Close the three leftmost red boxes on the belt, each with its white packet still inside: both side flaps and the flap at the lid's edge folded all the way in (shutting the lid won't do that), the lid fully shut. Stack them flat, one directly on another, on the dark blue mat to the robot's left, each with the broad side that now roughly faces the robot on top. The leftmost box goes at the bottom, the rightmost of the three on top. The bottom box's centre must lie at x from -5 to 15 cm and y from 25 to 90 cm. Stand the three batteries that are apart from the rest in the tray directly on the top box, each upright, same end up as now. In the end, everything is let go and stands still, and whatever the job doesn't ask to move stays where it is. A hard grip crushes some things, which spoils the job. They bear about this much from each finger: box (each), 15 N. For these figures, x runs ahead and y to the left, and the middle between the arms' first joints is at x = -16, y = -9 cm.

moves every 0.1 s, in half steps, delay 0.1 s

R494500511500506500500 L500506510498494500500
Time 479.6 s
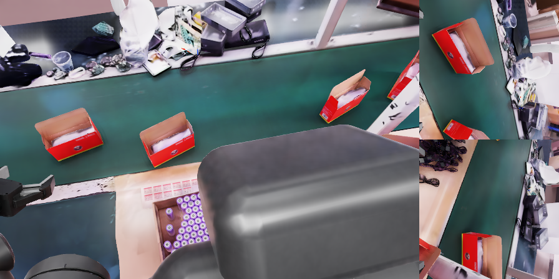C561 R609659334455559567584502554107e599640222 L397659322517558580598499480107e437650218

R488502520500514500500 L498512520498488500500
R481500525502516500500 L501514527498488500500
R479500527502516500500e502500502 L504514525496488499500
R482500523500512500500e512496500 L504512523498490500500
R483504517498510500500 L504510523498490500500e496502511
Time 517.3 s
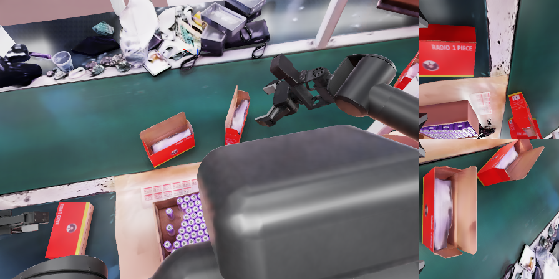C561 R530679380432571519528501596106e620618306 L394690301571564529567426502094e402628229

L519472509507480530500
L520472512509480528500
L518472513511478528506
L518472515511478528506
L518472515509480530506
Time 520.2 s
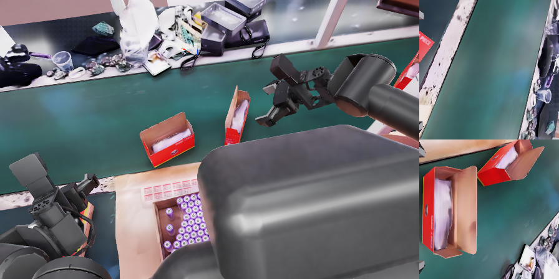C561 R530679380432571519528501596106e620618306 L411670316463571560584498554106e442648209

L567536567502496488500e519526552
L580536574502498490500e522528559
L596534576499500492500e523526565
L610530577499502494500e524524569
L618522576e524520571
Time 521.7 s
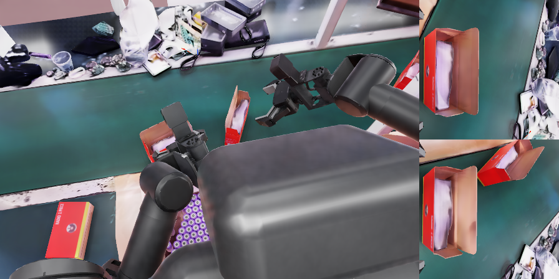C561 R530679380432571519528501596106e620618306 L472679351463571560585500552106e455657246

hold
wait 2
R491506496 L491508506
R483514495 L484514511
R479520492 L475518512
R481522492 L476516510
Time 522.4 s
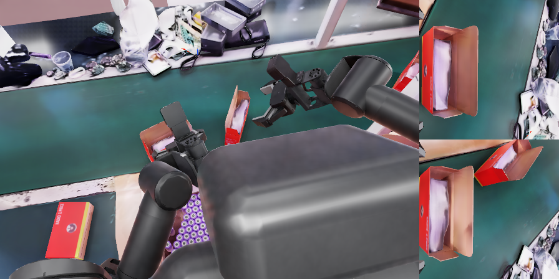C561 R528680379432570520528500596106e619619306 L471681352464571560585499552106e454657247

R481522492 L476516510e472496507
R481522492 L477516512e470496509
R479524490 L477518514
R481522491 L479516513
R481522491 L478516510
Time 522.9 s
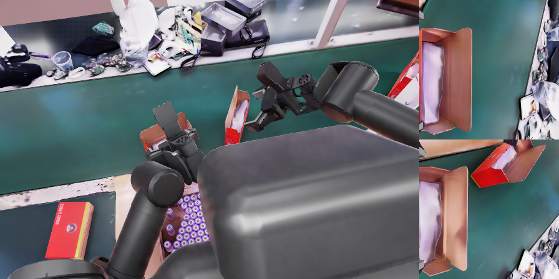C561 R522685378432570519527500596106e615623307 L465686356463571560585500552106e448656248

R481522492 L477516512
R479524490 L475518512
R481522491 L475516512e474494508
R480520496 L479514516e475494514
R477518502 L484512521
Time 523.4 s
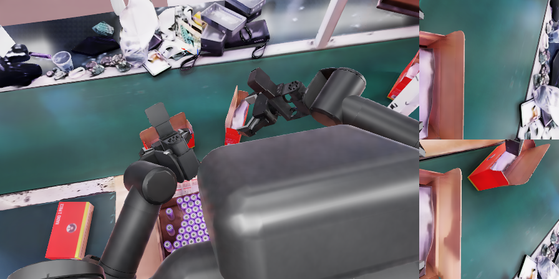C561 R517689377432571519528500596106e611625308 L461689358463571560585499553106e445656250

R475516506 L486512524
R474512508 L484512523
R479510506 L484510520
R493508515e482512501 L499506516
R504506523e486508501 L516506515e498496520
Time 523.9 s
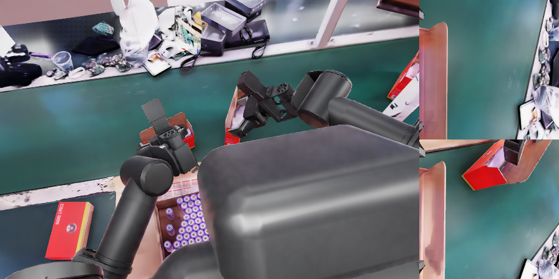C561 R512692379432571519527500596106e606628310 L458692363463571560585500552106e444655254

R507504519 L518504511e497496518
R509506520 L518504511
R508504526 L520506514
R506504521 L520504512
R502490511 L511490506
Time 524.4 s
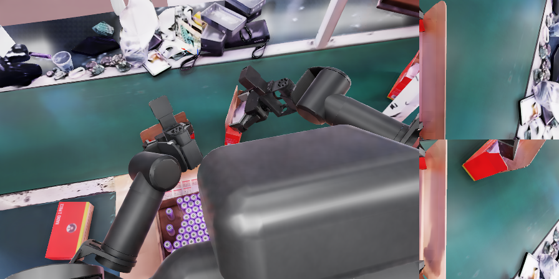C561 R513694385432571519528501596106e603628311 L463693367463571560585500552106e445654258

R501478504 L504476503e486494512
R502470502 L503468505e483492513
R503468505 L501466506
R503474505 L504476503
R505486515 L511488508
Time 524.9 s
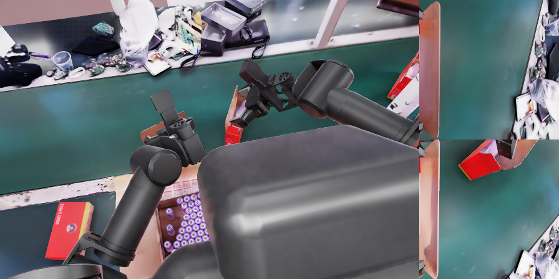C561 R513688385432571519527501596106e604627312 L463688367463571560585500552106e444653260

R509494526 L518494513
R511496530 L522496514
R509496530 L522496514
R507498528 L522496514
R503510517 L515510509e496494513
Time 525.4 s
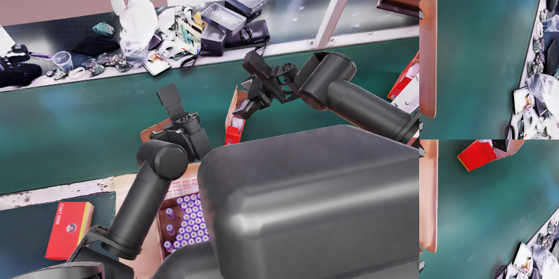C561 R516687392432571519528501596106e602625314 L468686370463571560585500552106e447653263

R501522506 L506524503e489496506
R502532498 L498532500
R503526496 L500522500
R499520484 L489516494
R492516474 L480514488
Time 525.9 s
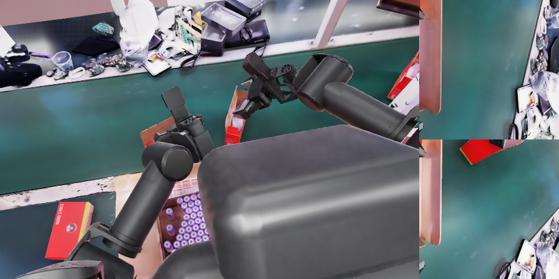C561 R516691393432571520528500596106e600626315 L469691371463571560585500552106e446653264

R494514475e505518483 L478512486
R498514475e506516481 L480508488
R493510472 L480510488e474496489
R494512468 L478510486e472496489
R496510475 L484506489
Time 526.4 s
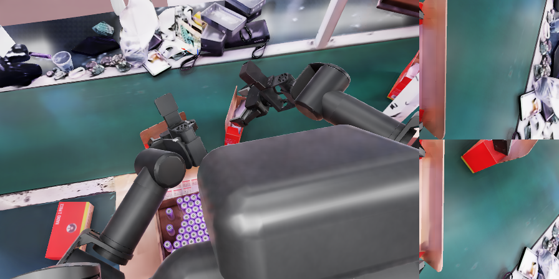C561 R513693386432571519527500596106e601629312 L463694368463571560585500553106e442653261

R500514488 L495510495
R503518496 L500516498
R502514498 L498514498
R501508496 L500508498
R501492496 L500492498
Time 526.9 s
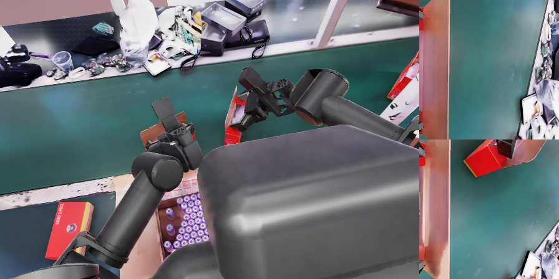C561 R513696385432571519528500596106e602630310 L463695367463570561585500552106e441652260

R500480498 L500480498
R502472500 L500470500
R503468505 L497468504
R502468502 L497468504
R502468502 L498468502
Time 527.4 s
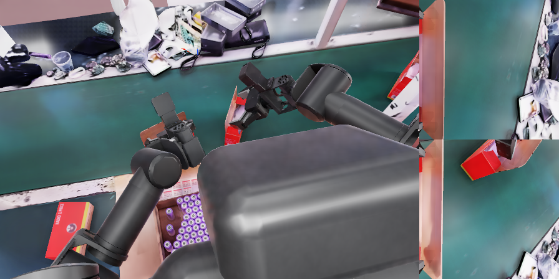C561 R513690384432571519527501596106e603629311 L463690367463571560585500552106e440652261

R502468502 L496468501
R503474505 L498476502
R493478507 L492480511
R484482507 L489482518
R477478506 L484478521
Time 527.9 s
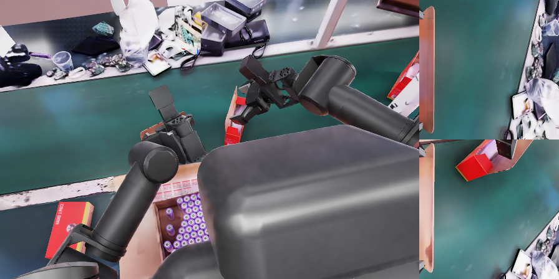C561 R513685385432571519528501596106e604627312 L463684368463571560585500552106e439651263

R477478506 L484482521
R478478508 L484482521
R478480508e481506507 L484482521
R478480508e479506506 L486480522
R483486505 L489486516
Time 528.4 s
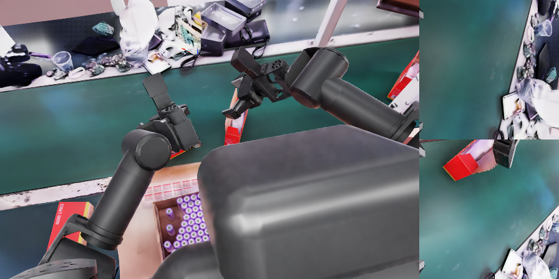C561 R507680387432571519527500596106e600627314 L459680373463571560585500552106e438650267

R489506504 L492504513
R489518506 L494520511
R485526503 L494526511
R490520500 L497518508
R507510497 L503506494
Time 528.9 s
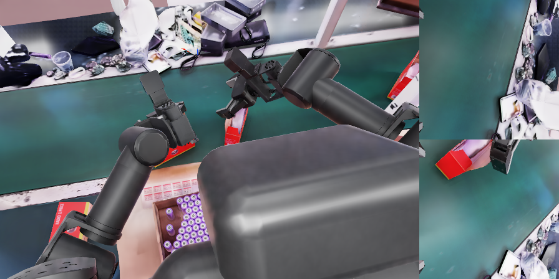C561 R503682388432571519528501596106e596628315 L457682376463571560585500552106e438649268

R519504495 L511500486
R526504492 L514500480
R526502492 L514502478
R526502491 L514502478
R526502492 L512502478
